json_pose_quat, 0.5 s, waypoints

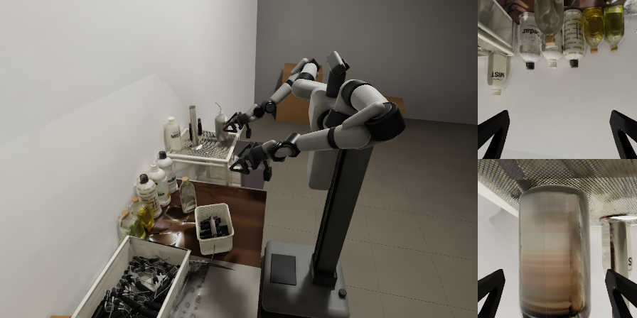R 460 -303 236, 87 -7 -49, 8 100 1, 89. L 330 196 353, 82 -18 -54, 21 98 0, 89. Camera 194 1086 982, 12 -82 -56, -99 -14 0
{"right": {"position": [0.460, -0.303, 0.236], "rotation": [0.506, 0.037, 0.861, -0.017], "gripper": 0.089}, "left": {"position": [0.330, 0.196, 0.353], "rotation": [0.477, 0.094, 0.873, -0.051], "gripper": 0.089}}

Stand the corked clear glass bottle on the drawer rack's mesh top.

{"right": {"position": [0.401, -0.328, 0.290], "rotation": [0.499, -0.019, 0.866, 0.010], "gripper": 0.090}, "left": {"gripper": 0.090}}
